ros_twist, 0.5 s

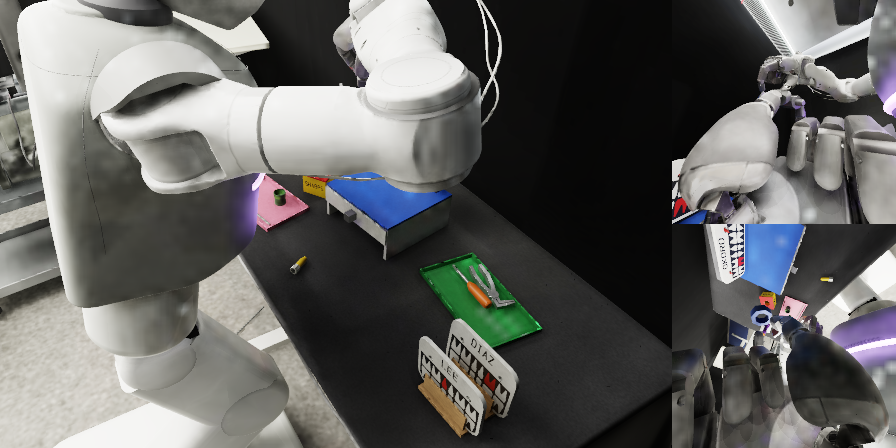R 396 -7 404, 35 18 -92, -30 -91 -29, 22, tips -49 -78 196, -46 -106 195, -30 -74 98, -9 -79 96, 11 -86 85. L 292 47 335, 11 -36 93, -29 -90 -32, 15, tips -47 82 193, -47 108 195, -25 80 101, -5 81 94, 14 86 83. Camera -126 -782 819, 40 66 -63, 86 -52 0

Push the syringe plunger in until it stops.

right_twist: {linear: {x: -0.095, y: 0.039, z: -0.025}, angular: {x: 0.01, y: 0.07, z: 0.04}}
right_gripper: {position: 0.026}
right_thumb: {thumb_x: 0.000, thumb_y: 0.000, thumb_z: 0.000}
right_index: {index_x: 0.000, index_y: 0.000, index_z: 0.000}
right_middle: {middle_x: 0.000, middle_y: 0.000, middle_z: 0.000}
right_ring: {ring_x: 0.000, ring_y: 0.000, ring_z: 0.000}
right_little: {little_x: 0.000, little_y: 0.000, little_z: 0.000}
left_twist: {linear: {x: 0.000, y: 0.000, z: 0.000}, angular: {x: 0.00, y: 0.00, z: 0.00}}
left_gripper: {position: 0.000}
left_thumb: {thumb_x: 0.000, thumb_y: 0.000, thumb_z: 0.000}
left_index: {index_x: 0.000, index_y: 0.000, index_z: 0.000}
left_middle: {middle_x: 0.000, middle_y: 0.000, middle_z: 0.000}
left_ring: {ring_x: 0.000, ring_y: 0.000, ring_z: 0.000}
left_little: {little_x: 0.000, little_y: 0.000, little_z: 0.000}
